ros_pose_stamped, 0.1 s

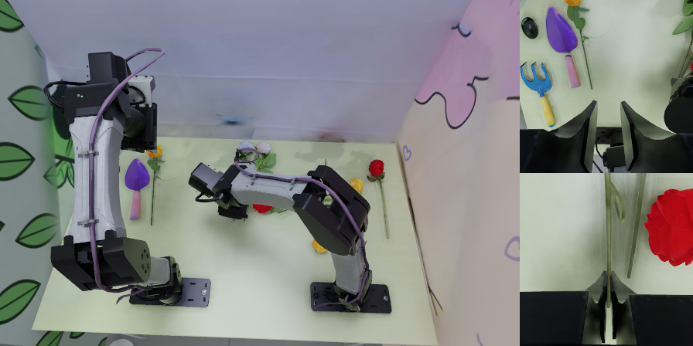R 218 76 28, 41 -5 -91, -18 -98 -2, 3. L 268 269 269, 48 0 -88, 0 -100 0, 26. Camera -157 0 870, 52 1 -86, 3 -100 0
right_pose: {position: {x: 0.2178, y: 0.0757, z: 0.0280}, orientation: {x: 0.973, y: -0.089, z: 0.212, w: 0.008}}
right_gripper: {position: 0.0030}
left_pose: {position: {x: 0.2682, y: 0.2692, z: 0.2686}, orientation: {x: -0.969, y: -0.001, z: -0.246, w: 0.001}}
left_gripper: {position: 0.0258}

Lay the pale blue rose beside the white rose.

right_pose: {position: {x: 0.2268, y: 0.0709, z: 0.0149}, orientation: {x: 0.968, y: -0.089, z: 0.233, w: 0.026}}
right_gripper: {position: 0.0000}
left_pose: {position: {x: 0.2680, y: 0.2690, z: 0.2686}, orientation: {x: -0.969, y: 0.000, z: -0.247, w: 0.001}}
left_gripper: {position: 0.0259}
